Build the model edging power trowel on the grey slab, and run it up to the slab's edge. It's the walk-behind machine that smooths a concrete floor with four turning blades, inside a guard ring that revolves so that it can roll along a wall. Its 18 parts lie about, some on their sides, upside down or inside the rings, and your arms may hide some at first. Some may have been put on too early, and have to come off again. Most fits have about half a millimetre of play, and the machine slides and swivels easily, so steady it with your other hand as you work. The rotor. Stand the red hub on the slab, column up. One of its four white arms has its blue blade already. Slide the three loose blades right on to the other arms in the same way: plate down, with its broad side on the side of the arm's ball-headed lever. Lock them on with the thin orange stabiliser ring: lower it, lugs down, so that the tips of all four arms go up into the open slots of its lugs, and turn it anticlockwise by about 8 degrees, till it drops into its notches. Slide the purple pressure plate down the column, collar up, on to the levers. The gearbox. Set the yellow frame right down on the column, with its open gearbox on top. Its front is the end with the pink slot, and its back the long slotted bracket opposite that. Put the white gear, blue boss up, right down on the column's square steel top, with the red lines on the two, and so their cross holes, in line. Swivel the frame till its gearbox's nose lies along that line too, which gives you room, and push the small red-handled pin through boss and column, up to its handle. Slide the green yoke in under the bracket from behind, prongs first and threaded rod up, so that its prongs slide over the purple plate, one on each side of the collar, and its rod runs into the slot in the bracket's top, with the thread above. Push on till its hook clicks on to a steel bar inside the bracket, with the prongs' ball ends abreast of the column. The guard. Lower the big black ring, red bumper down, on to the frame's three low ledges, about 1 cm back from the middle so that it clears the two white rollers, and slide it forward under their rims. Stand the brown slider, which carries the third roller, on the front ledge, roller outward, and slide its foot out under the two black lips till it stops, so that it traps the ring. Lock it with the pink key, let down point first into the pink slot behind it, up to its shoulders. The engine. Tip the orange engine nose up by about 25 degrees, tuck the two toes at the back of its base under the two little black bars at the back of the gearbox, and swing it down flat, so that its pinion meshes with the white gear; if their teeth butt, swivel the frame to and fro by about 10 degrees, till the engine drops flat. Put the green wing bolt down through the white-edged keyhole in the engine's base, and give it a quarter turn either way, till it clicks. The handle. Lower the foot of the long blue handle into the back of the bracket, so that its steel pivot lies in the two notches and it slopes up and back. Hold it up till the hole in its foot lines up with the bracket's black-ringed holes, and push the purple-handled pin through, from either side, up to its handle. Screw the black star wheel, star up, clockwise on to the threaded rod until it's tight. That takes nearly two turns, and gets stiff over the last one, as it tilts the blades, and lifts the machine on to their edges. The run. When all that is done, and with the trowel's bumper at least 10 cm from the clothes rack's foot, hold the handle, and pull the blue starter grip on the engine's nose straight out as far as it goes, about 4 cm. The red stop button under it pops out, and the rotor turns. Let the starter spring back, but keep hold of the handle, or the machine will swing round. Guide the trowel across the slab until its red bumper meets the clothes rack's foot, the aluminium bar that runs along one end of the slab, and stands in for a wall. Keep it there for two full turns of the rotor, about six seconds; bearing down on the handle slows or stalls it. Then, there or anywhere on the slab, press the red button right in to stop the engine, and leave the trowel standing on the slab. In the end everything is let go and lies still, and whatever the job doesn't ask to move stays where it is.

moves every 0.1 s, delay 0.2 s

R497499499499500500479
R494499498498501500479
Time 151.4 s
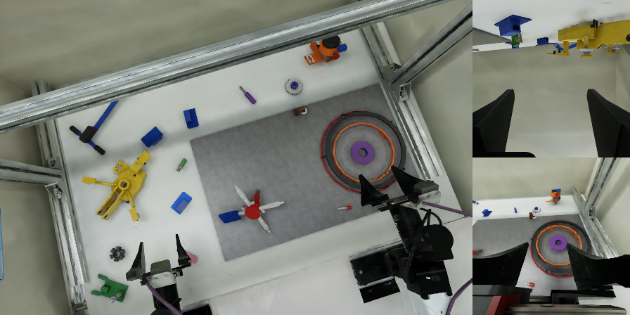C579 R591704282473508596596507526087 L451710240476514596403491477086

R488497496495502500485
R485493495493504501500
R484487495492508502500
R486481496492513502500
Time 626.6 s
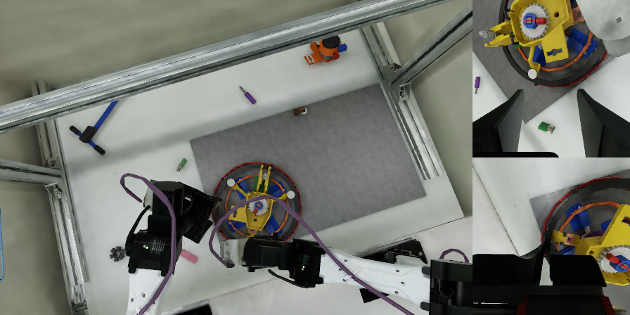C579 R513728232450587500498498600012 L485701257526591534461542418063

R503501499
R503501499
R503501499
R503501499
R503501499
R503501499
R503501499
R503501499
R503501499
R503500499
R502500500
R501500501
R501500502
R500500502500501500490
R500500502501501500516 L502502500495498498506
R500500502501501500516 L504504500491497496506
R500499502501501500514 L508507499484496493505
R497497506 L512512498479495490500
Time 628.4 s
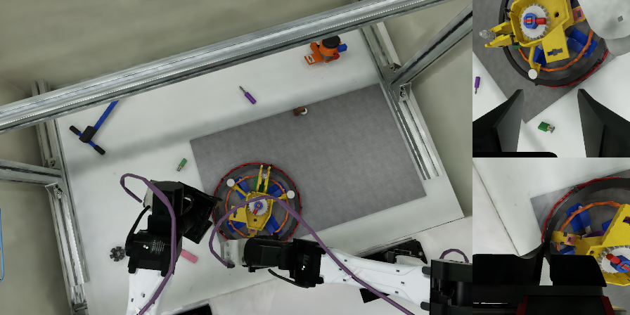C579 R514728232451587499497500600019 L485701257526591533461541418066

R496491507503502502500 L516515495474495488500
R498487508503502502500 L518515492472494486500
R504477507503502502500 L518513490472494486500
R509466507503502503500 L518512488472494485500
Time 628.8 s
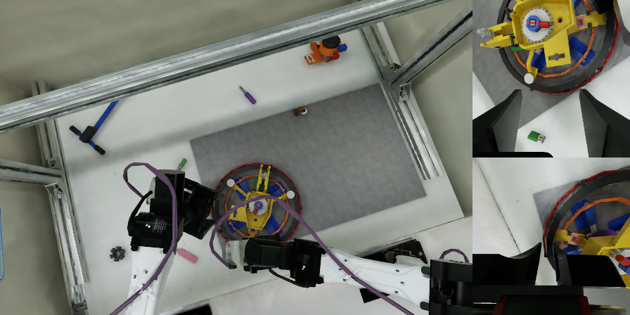C579 R515729231453588497496502600027 L487703259530593520468529410068

R511458508504502504500 L517509487474495486500
R513456507503502503500 L516506488476495487500
R509466509502503502500 L512503489482497490500
R505474512502505501500 L510500490488498493500
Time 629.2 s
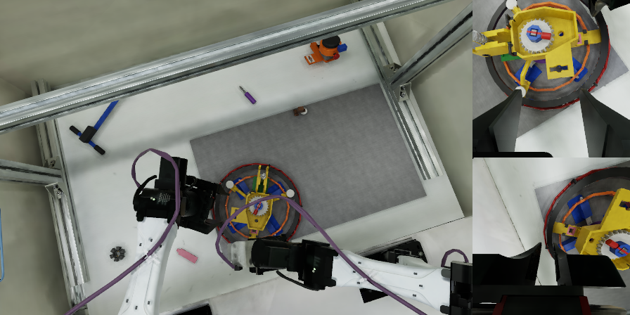C579 R519722231452588497496501600027 L491707259539592501475512404068

R502480518499510501509 L507499491492499495500
R501481523497514501509 L506499493494499496500
R500477530495520503507 L505499494494499496500
R500475534493525504500 L505499494495499496500
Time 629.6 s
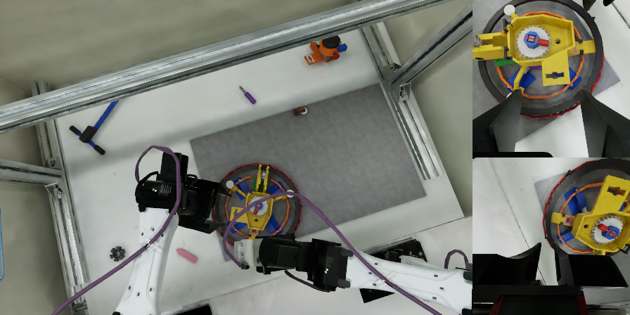C579 R523717233454589498500502600032 L492708258542591495477505403068

R501476535492527504500 L504500495495499497500
R501476535491528503500 L503501496496500498500
R501478534491528503500 L502502498
R502479533490528503500
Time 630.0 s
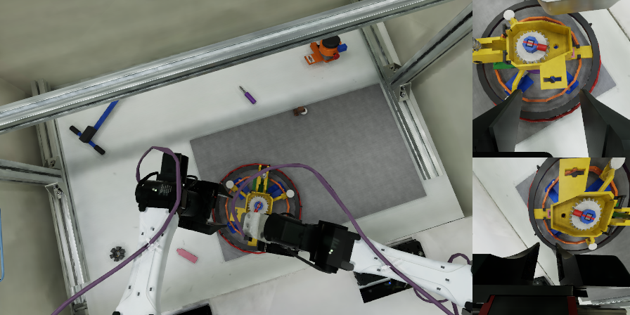C579 R525714242455589502522509597035 L493707257545589492478502402068

R503483533490528502500
R504486533490528501500
R503488534490528501500
R503491534489528501500
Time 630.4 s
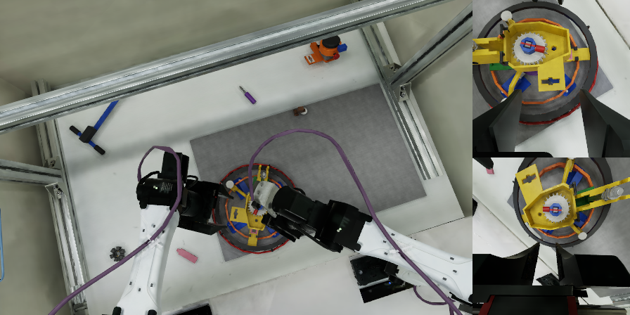C579 R528710251455589505546519587035 L494708256545589490478500402068

R504493535489528500500
R504493535489528500500
R503493535490528500500
R503494535490528500500
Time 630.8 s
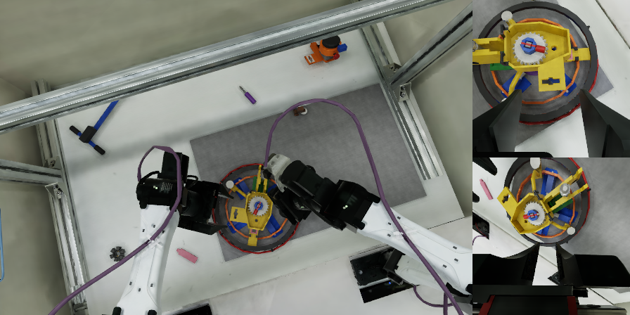C579 R531708261456590507567527569035 L494708256545589490478500402068

R504495535489528500500
R505496536489528500500
R505497536489528500500
R506497536489528500500
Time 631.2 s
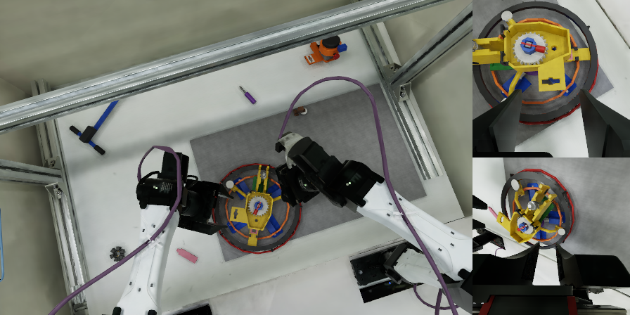C579 R533708270459591509582533546035 L494708256545589490478500402068

R506498535490528499500
R506499536490528499500
R506500536490529499500
R507501537489529499500
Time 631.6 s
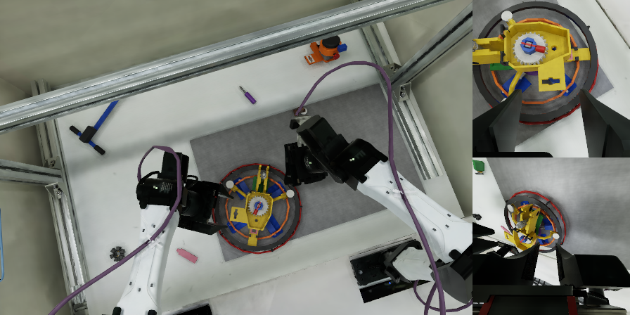C579 R536708279462592509591536520035 L494708256545589490478500402068

R508502537489529499500
R508503537489529499500
R508504536489529499500
R508504535489529499500
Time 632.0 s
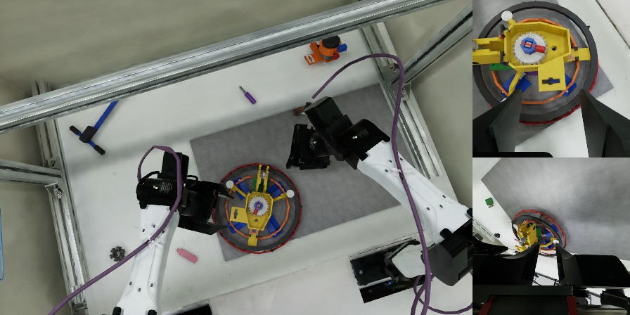C579 R538709289465593509593536491035 L494708256545589490478500402068

R509505536489529499500
R509506536489529499500
R510507536489529499500
R510508536489529499500
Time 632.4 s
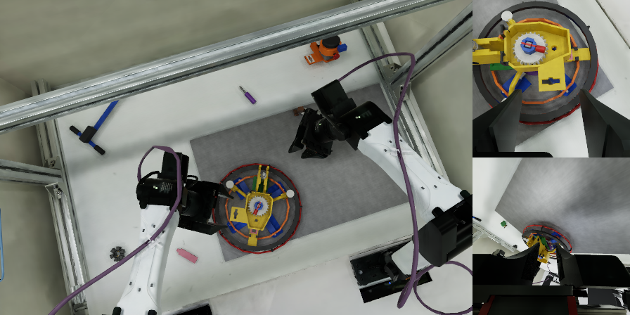C579 R541711298467594508587533464035 L494708256545589490478500402068

R510509535488529498500
R510510536488529498500
R511511535488529498500
R512512534488530498500
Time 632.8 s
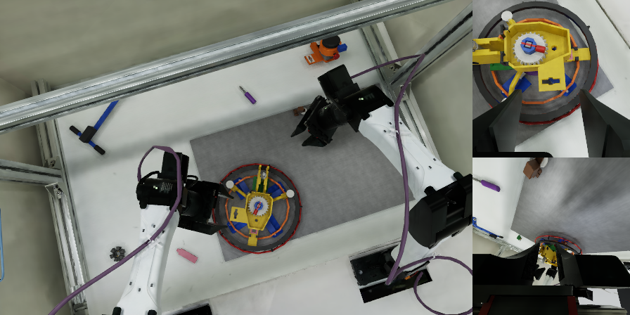C579 R543713308469595506574528440035 L494708256545589490478500402068

R513513533488530498500
R513513534488530498500
R512514533488529498500
R512514531488527498500
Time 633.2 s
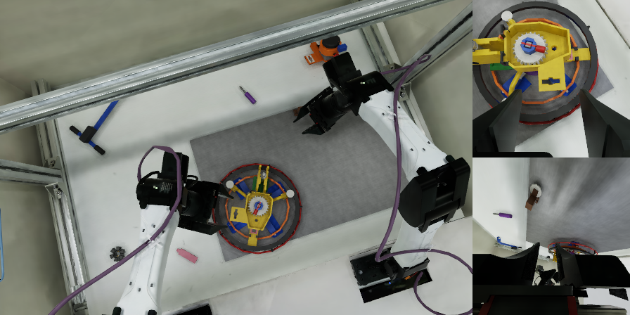C579 R546717318470595504556521420035 L494708256545589490478500402068

R511512524490522498500
R510511519491519498500
R509510515492517498500
R508509514493515498500
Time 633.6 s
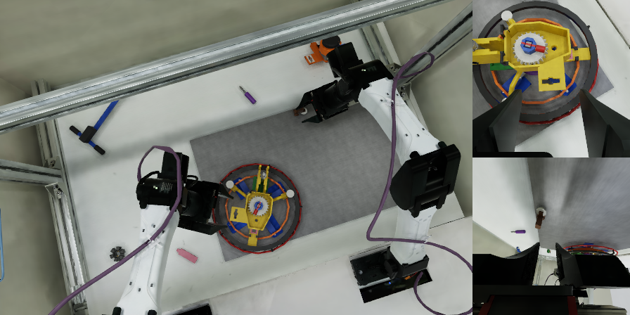C579 R548720326471596502537513408035 L494708256545589490478500402068

R508509514494513498500
R509509512494511498500
R509508512494511498500
R509509511495510498500
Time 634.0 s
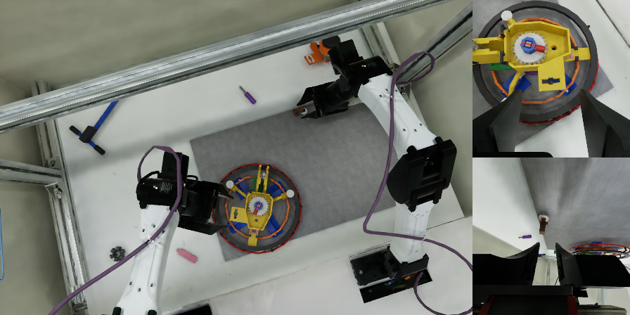C579 R549722329471596500526508404035 L494708256545589490478500402068

R509509511495510497500
R508508508496508497500
R507506506497506497500
R507505504497504498500
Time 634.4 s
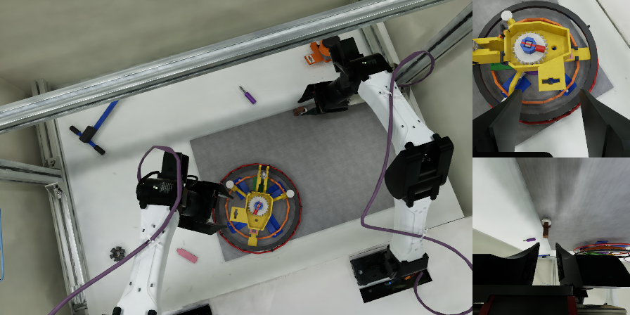C579 R550724332471596499519505402035 L494708256545589490478500402068

R507504504498504498500
R507504504498503498500
R507504504498503497500
R507504503498503498500
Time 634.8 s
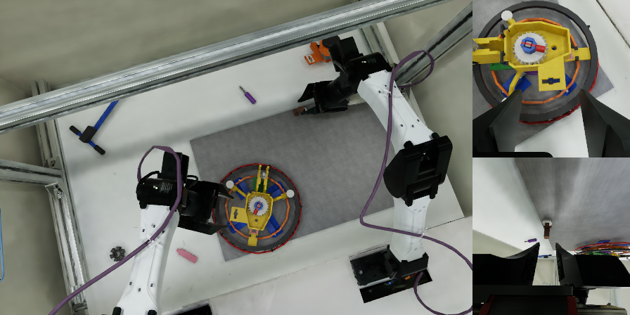C579 R550724332471596499517504402035 L494708256545589490478500402068

R505504502499502498500
R504503499
R502502499
R501502499
